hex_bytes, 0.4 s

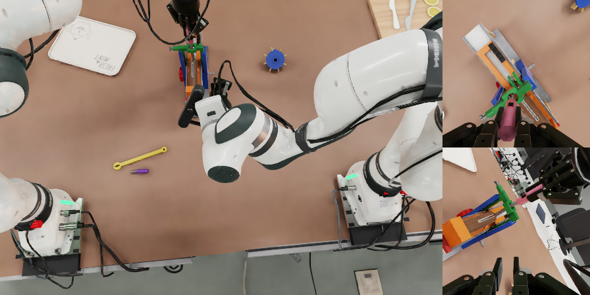R -23 828 488, -7 44 90, 44 -79 42, 19. L -104 806 650, -3 100 -2, 80 1 -60, 19. Camera 1088, -1 94 33, 100 1 0

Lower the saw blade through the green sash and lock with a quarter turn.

800800800800800800CC880A800846800800800FF5
